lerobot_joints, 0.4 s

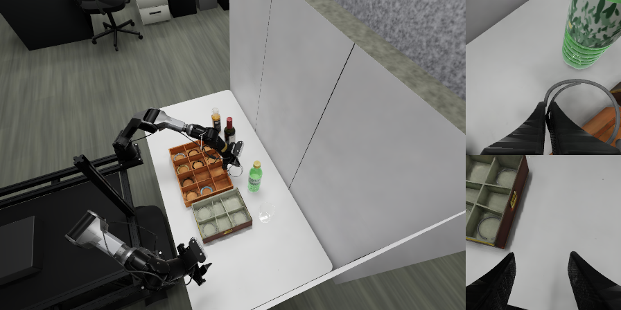R joints -51 57 -43 34 66 -76, 213 -376 206, 58 16 -79, 26 -96 -1, 50. L joints -35 128 -109 4 42 5, 488 1 113, 44 -27 -86, -61 -79 -6, 4. Camera 246 -579 1133, 20 52 -83, 93 -36 0
{"right_j1.pos": -50.7, "right_j2.pos": 57.4, "right_j3.pos": -42.6, "right_j4.pos": 34.4, "right_j5.pos": 65.8, "right_j6.pos": -76.5, "right_grip.pos": 50, "left_j1.pos": -34.6, "left_j2.pos": 128.1, "left_j3.pos": -109.4, "left_j4.pos": 3.6, "left_j5.pos": 41.9, "left_j6.pos": 4.6, "left_grip.pos": 4}

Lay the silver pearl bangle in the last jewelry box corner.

{"right_j1.pos": -50.7, "right_j2.pos": 57.4, "right_j3.pos": -42.6, "right_j4.pos": 34.4, "right_j5.pos": 65.8, "right_j6.pos": -76.5, "right_grip.pos": 51, "left_j1.pos": -39.1, "left_j2.pos": 121.2, "left_j3.pos": -98.0, "left_j4.pos": -0.4, "left_j5.pos": 35.9, "left_j6.pos": 19.3, "left_grip.pos": 0}
